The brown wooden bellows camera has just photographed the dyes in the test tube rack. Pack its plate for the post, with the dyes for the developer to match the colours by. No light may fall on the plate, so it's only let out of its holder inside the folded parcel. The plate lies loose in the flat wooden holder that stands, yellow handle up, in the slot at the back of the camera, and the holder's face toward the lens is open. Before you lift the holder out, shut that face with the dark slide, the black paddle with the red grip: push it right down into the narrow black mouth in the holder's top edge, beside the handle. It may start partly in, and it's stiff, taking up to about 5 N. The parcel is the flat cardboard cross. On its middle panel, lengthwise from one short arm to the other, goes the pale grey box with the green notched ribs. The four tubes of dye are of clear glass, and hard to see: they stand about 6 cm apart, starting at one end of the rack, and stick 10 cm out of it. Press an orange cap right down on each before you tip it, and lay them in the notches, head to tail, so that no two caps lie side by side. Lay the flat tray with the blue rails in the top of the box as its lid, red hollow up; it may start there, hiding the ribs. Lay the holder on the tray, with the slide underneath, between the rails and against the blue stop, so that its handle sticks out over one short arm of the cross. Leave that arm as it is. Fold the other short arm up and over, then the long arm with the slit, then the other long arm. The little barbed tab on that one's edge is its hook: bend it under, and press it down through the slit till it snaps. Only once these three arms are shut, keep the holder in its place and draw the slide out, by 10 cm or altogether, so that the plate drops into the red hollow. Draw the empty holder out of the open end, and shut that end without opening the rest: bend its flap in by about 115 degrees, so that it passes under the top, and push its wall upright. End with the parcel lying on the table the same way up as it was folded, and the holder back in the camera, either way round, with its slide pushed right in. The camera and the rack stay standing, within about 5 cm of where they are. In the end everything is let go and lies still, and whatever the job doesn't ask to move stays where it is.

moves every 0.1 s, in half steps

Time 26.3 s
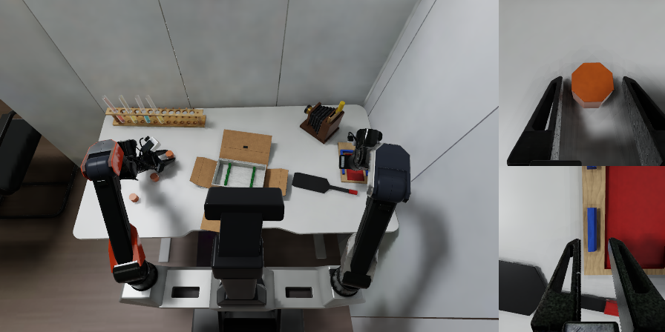C562 R595732374502590543600500494019 L422745392561552560571499430045

hold
hold
hold
L499502503500498500460
L501500502500498500460
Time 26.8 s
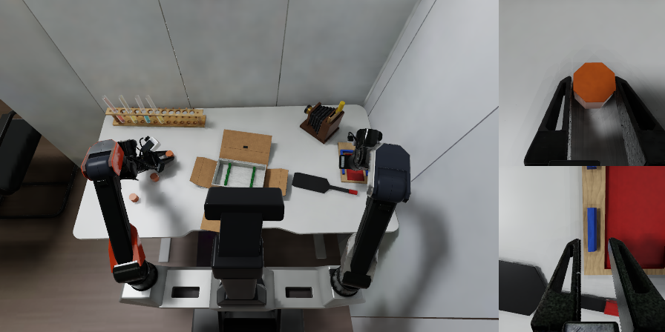C562 R595732374502590543600500494019 L422745392560552561572499430029

L502502499500500500468
L502500499500500500473
L500500500500500500473
L500500500500500500473
L500460504498496501490
L499422510498494501490
